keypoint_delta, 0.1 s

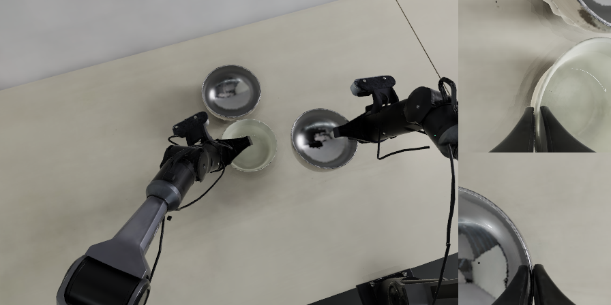R 262 778 320, -27 94 20, 95 23 22, 4. L -10 839 296, 30 87 39, 87 -41 26, 4. Camera 884, 0 94 33, 100 0 0

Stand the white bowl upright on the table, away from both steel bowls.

R502491502505501506497499504 L470479482496501500504497502
